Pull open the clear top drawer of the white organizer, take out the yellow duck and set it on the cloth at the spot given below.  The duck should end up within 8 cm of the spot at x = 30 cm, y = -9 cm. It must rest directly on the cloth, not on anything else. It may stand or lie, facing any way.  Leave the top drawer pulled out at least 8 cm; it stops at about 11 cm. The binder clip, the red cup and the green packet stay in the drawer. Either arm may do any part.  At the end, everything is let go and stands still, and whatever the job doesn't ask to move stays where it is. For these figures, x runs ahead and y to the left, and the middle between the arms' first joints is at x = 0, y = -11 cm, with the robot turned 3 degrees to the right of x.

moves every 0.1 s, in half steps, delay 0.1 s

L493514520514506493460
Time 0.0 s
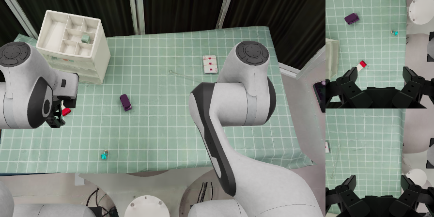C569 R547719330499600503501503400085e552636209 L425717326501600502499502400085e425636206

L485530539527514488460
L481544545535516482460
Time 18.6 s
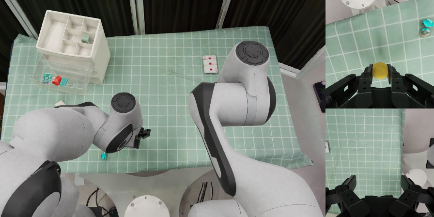C569 R547719330499600503501503400085e552636209 L476780322501600500402501518026e435630261

L507522484
L504516496
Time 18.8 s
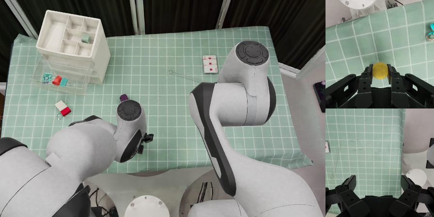C569 R547719330499600503501503400085e552636209 L477783320500600500402500518026e446631256

L500516500
L500518498
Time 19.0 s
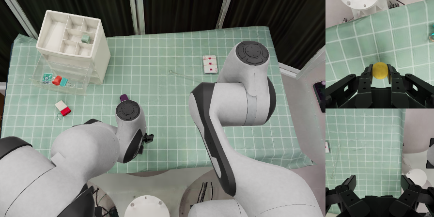C569 R547719330499600503501503400085e552636209 L477784320501600500402501518026e448632256

L502516500
L500516500
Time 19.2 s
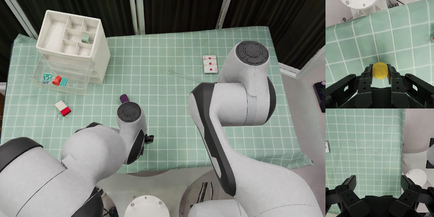C569 R547719330499600503501503400085e552636209 L478786319500600500402500518026e451633256

L498518500
L500512498
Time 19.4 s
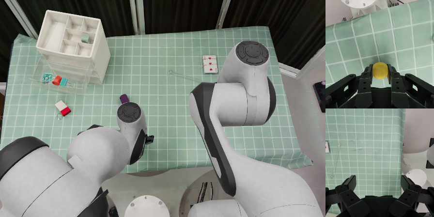C569 R547719330499600503501503400085e552636209 L478787319500600500402500518026e454634257

L500506500
hold
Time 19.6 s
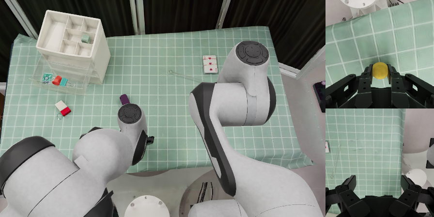C569 R547719330499600503501503400085e552636209 L478788319500600500402500518026e455634257

hold
hold
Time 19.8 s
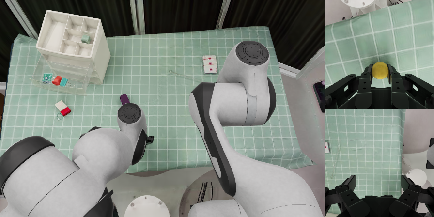C569 R547719330499600503501503400085e552636209 L478788320500600500402500518026e455634257

hold
hold
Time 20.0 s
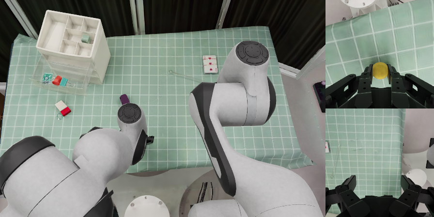C569 R547719330499600503501503400085e552636209 L478788319500600500402500518026e455634257

L500500500500500502536
L500500500500500502536
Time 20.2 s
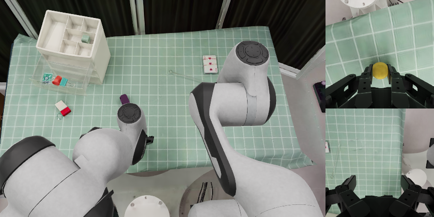C569 R547719330499600503501503400085e552636209 L478788319500600500402500518026e455634257

L500480500500500502536
L498460500498500500529
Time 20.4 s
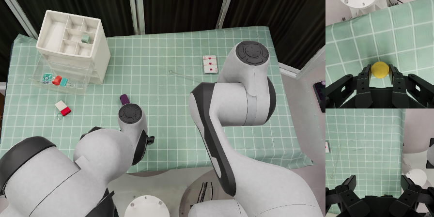C569 R547719330499600503501503400085e552636209 L478788320500600500402499518038e454634256

L500422496498500498520
L498402494498500498512
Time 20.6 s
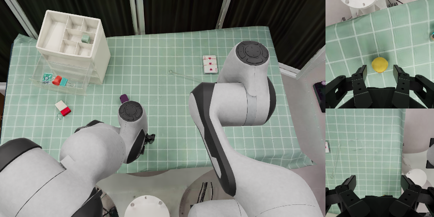C569 R547719330499600503501503400085e552636209 L478783319500600500402500518055e447632257

L494374504e206504527
L491342509506500502500e208522491
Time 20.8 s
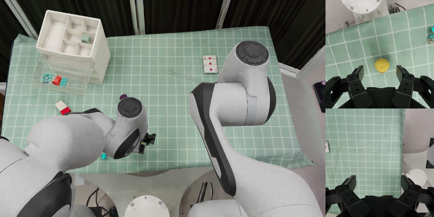C569 R547719330499600503501503400085e552636209 L479779317501600496402502519062e432630260

L483364521512498503500e279524476
L474412528514496505500e372520472
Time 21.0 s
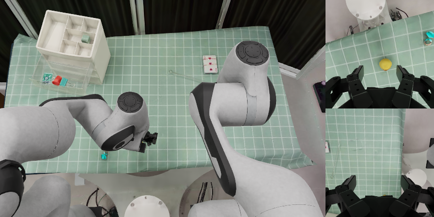C569 R547719330499600503501503400085e552636209 L480767317502600495402503520062e412631261

L486482505506498504500
L511522487
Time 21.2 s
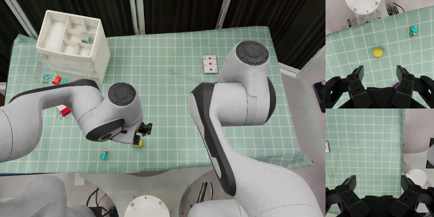C569 R547719330499600503501503400085e552636209 L476759320501600499402501518062e398633258

L512504501
L498496504
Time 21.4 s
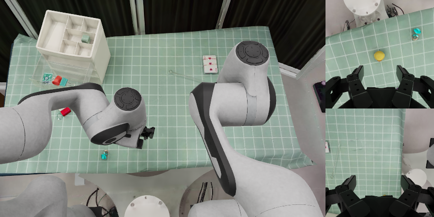C569 R547719330499600503501503400085e552636209 L478761319499600500402499518062e402632258

L496500498
hold
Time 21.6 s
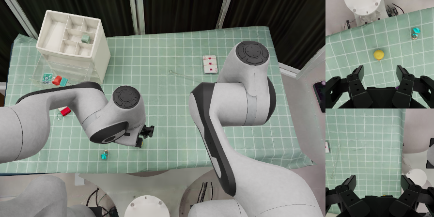C569 R547719330499600503501503400085e552636209 L477761319500600499402500518062e401632258

hold
hold
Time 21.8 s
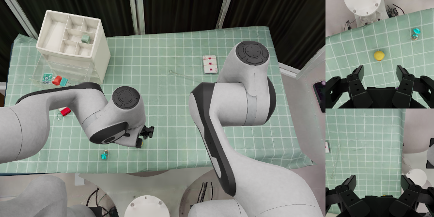C569 R547719330499600503501503400085e552636209 L478761319500600499402500518062e401633258

hold
hold
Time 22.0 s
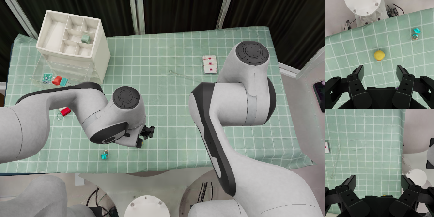C569 R547719330499600503501503400085e552636209 L478761319500600499402500518062e401633258

hold
hold
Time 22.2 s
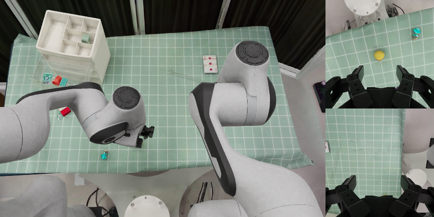C569 R547719330499600503501503400085e552636209 L478761319500600500402500518062e401632258

hold
hold
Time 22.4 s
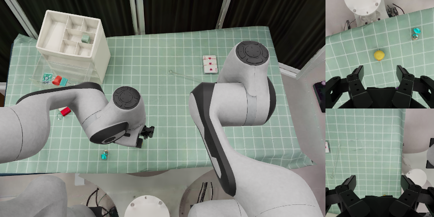C569 R547719330499600503501503400085e552636209 L478761319500600500402500518062e401632258

hold
hold
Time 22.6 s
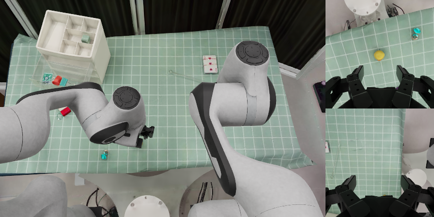C569 R547719330499600503501503400085e552636209 L478761319500600500402500518062e401632258

hold
hold
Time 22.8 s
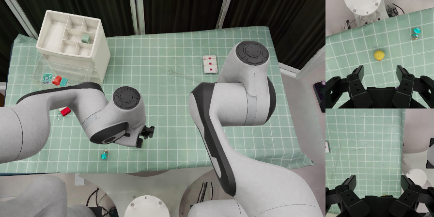C569 R547719330499600503501503400085e552636209 L478761319500600500402500518062e401632258

hold
hold
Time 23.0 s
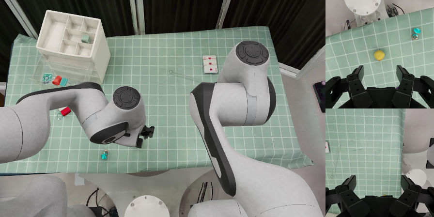C569 R547719330499600503501503400085e552636209 L478761319500600500402500518062e401632258

done
